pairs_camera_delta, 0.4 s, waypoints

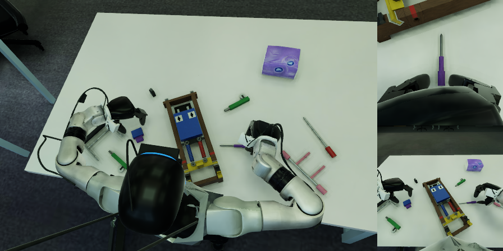R 196 55 913, -39 38 84, 10 -89 45, 26, tips -29 69 128, -29 103 123, -56 44 53. L -194 6 994, 26 70 67, 92 -39 6, 55, tips 28 51 123, 32 117 125, 53 40 49. Camera 902, -14 -45 -88

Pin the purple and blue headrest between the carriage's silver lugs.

R: position x=-1 y=+9 z=+21 rotation rx=+0.5 ry=+0.6 rz=-0.2 grip=+7 thumb thumb_x=+0 thumb_y=+1 thumb_z=+0 index index_x=+0 index_y=-1 index_z=+0 middle middle_x=+0 middle_y=+0 middle_z=+0 | L: position x=+4 y=+14 z=+18 rotation rx=-0.1 ry=+0.0 rz=+0.1 grip=+6 thumb thumb_x=+0 thumb_y=+1 thumb_z=+0 index index_x=+0 index_y=-1 index_z=+0
